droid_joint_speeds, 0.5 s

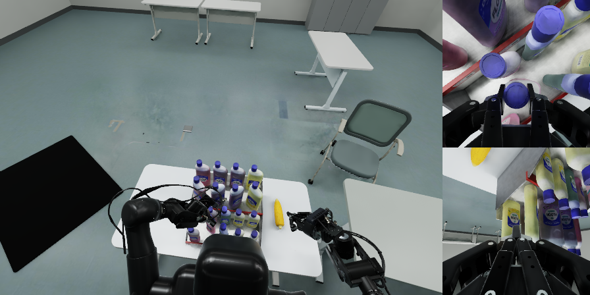R joints 109 -93 -28 110 -93 24 26, 364 -301 309, 63 47 -62, -60 80 0, 0. L joints -120 21 41 -105 31 -20 16, 361 82 182, 28 -20 -94, -60 -80 0, 31. Camera -42 8 1223, 65 4 -76, 9 -100 3

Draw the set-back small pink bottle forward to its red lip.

[0.00, 0.00, 0.00, 0.00, 0.00, 0.00, 0.00, 1.00, -0.06, 0.03, -0.01, -0.05, -0.03, -0.02, 0.01, 0.87]
